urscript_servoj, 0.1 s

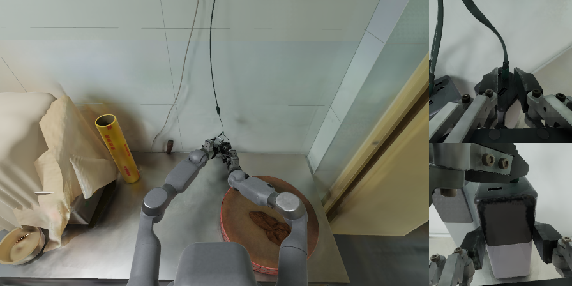R joints -154 -73 93 54 111 11 24, 876 -65 81, 94 17 -29, 17 -98 0, 52. L joints 155 86 -108 -32 -93 8 12, 880 -71 145, 74 -57 -36, -61 -79 0, 20. Camera -65 -1 1121, 70 1 -72, 2 -100 0
servoj([-2.6940, -1.2677, 1.6175, 0.9406, 1.9449, 0.1862, 0.4217]) # right
rq_move(105) # right
servoj([2.7007, 1.4928, -1.8842, -0.5593, -1.6224, 0.1367, 0.2054]) # left
rq_move(196) # left

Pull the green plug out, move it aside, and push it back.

rq_move(223) # right
servoj([2.7086, 1.5229, -1.8803, -0.5058, -1.6175, 0.1340, 0.2245]) # left
rq_move(199) # left
